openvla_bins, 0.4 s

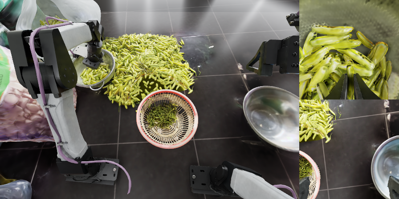R 299 -81 299, 5 -4 100, 100 6 -5, 90. L -303 -175 657, -43 30 85, 24 -87 43, 7. Camera 562, -4 -44 -90

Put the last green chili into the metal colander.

128 128 128 128 128 128 255 127 127 128 128 126 129 69
